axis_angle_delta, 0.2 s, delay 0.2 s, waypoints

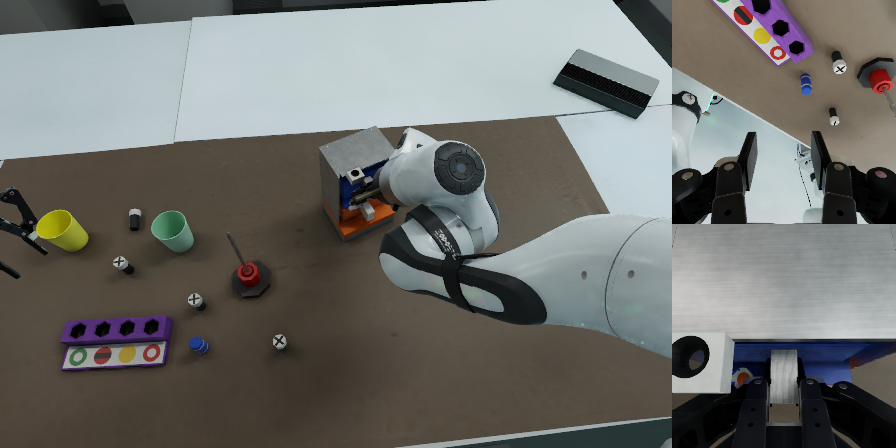R 613 -123 154, 53 20 -82, 36 -93 0, 19. L 438 442 293, -33 -38 -86, 76 -65 0, 44. Camera 145 -5 810, 51 -5 -86, -10 -99 0

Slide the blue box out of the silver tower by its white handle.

right position: -3.3 -1.3 0.1; rotation: -0.35 0.94 -0.01 13.4; gripper: 0.0
left position: 0.0 0.0 0.0; rotation: 0.91 0.09 0.39 0.1; gripper: 4.3
